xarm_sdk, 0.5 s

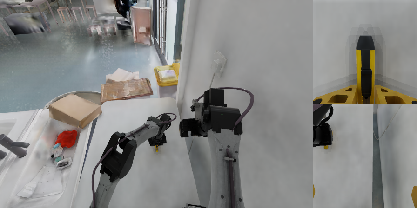R 270 -238 321, 47 0 -88, -1 -100 -1, 94. L 388 -77 27, 17 4 -98, 3 -100 -3, 14. Camera -57 -57 815, 70 -4 -71, -7 -100 -1
right.set_servo_cartesian([270.3, -238.3, 321.2, -179.4, -27.8, -1.0])
right.set_gripper_position(850)
left.set_servo_cartesian([387.6, -77.4, 27.2, -178.2, -10.1, 1.6])
left.set_gripper_position(124)

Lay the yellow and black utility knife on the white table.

right.set_servo_cartesian([270.3, -238.3, 321.3, -179.4, -27.8, -1.0])
left.set_servo_cartesian([400.9, -89.7, 10.1, -179.6, -11.4, 1.9])
left.set_gripper_position(76)
